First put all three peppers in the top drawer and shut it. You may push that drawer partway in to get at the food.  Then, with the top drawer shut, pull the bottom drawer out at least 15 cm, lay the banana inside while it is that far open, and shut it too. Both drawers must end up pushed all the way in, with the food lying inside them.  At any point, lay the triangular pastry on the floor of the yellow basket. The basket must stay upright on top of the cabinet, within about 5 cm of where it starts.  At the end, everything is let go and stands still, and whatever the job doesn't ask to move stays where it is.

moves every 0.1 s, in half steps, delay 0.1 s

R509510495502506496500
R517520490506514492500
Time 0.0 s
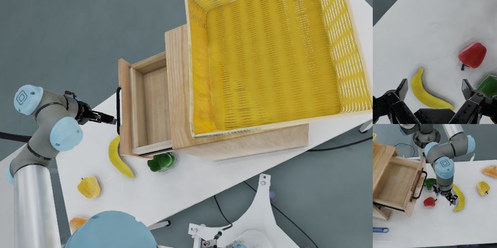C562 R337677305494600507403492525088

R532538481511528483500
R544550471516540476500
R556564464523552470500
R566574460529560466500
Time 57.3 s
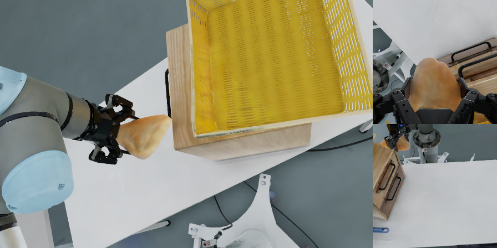C562 R410623276500600500474500403078

R704438592500490500490
R708456594500490500490
R710476594500494500490
R712490595
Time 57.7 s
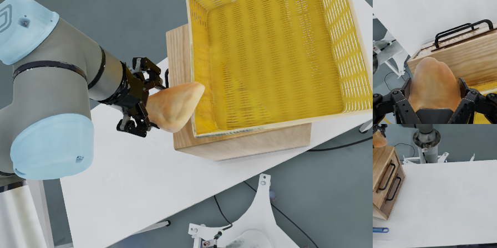C562 R433615288500600500478500402078

R701518591
R688540585
R655574574
R625602564
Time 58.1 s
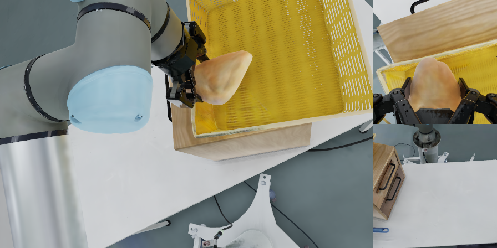C562 R457616299500600499479499402078

R586608548
R556608532
R534588518
R518568509
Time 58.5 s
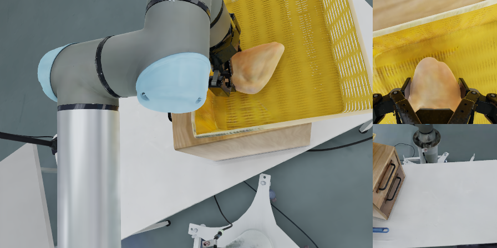C562 R469627306500600500479500402078

R509544504500498500514
R506526500500498500510
R503514499500498500510
R503506499500500500510
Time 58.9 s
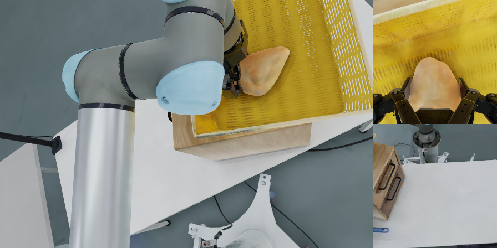C562 R471635307500600500480500402078

R501502498500500500509
hold
hold
hold
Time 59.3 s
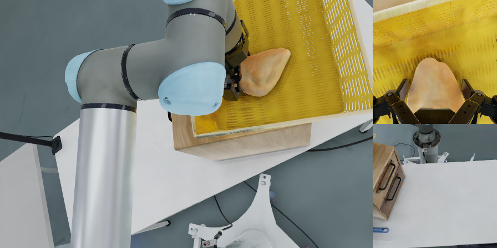C562 R471635307500600500480500402087

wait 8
R499478502
R499456502
R499424502
R499402502
R499376502
R499356502
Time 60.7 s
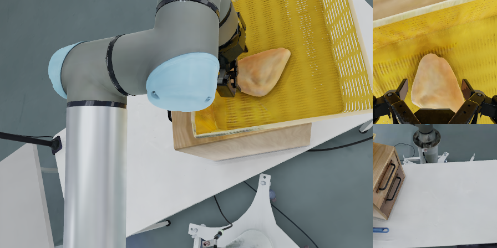C562 R471627307500600500480500402087

R500368500
R500388500
R500424500
R500456500
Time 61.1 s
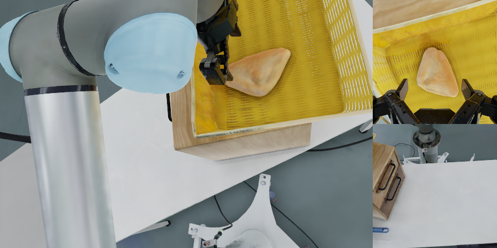C562 R471611307500600500480500402087

R499478502
R499492502
hold
hold
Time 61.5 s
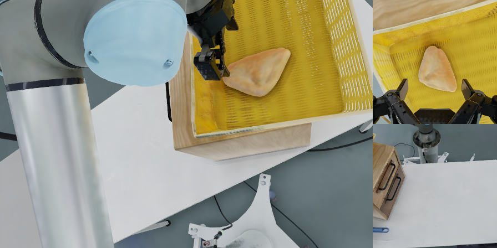C562 R471607306500600500480500402087

hold
hold
hold
hold
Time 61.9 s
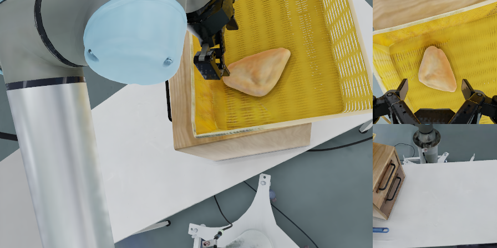C562 R471607307500600500480500402087

hold
hold
hold
hold
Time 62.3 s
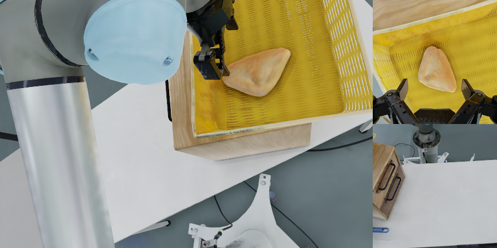C562 R471607307500600500480500402087

hold
hold
hold
hold
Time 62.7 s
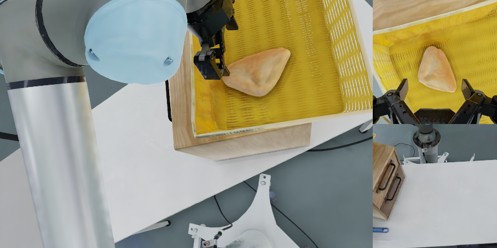C562 R471607307500600500480500402087

done
